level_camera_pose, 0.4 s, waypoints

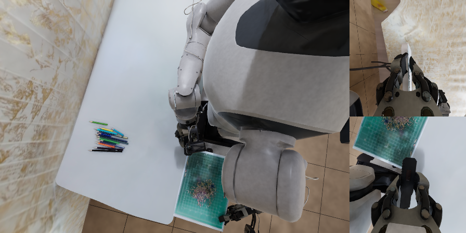R 58 756 3, 11 77 -63, -99 1 -16, 36. L 206 827 -332, -92 7 -40, -9 -100 3, 3. Camera 851, 0 99 15, 100 0 0
R514689251511577437401501484036 L552707167408507460491400503003

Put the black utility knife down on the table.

R504698277504577437400501495000 L523702168403489477512401495000
